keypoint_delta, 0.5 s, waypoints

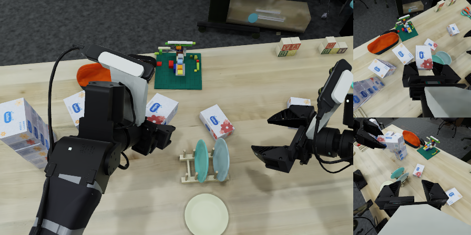R 205 586 289, -72 55 43, 57 10 82, 85. L -57 556 305, 33 71 62, 89 -2 -45, 54. Camera 768, 0 87 49, 100 0 0

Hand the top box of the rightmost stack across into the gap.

R434453558557547388447528417 L536470530533504382622503431
